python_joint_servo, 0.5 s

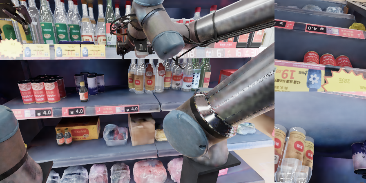R joints 120 -128 145 -158 -114 17, 306 -99 -26, 82 -1 -57, -1 100 -2, 74. L joints 73 -126 112 -101 -81 -15, 372 367 66, 45 2 -89, -2 100 2, 88. Camera -330 35 30, 91 -24 -33, -25 -97 0
right.servo_j([2.093, -2.235, 2.525, -2.749, -1.994, 0.304])
right.gripper.move(0.074)
left.servo_j([1.273, -2.191, 1.958, -1.769, -1.418, -0.265])
left.gripper.move(0.088)

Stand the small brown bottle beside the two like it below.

right.servo_j([2.198, -1.668, 2.765, -3.733, -2.005, 0.233])
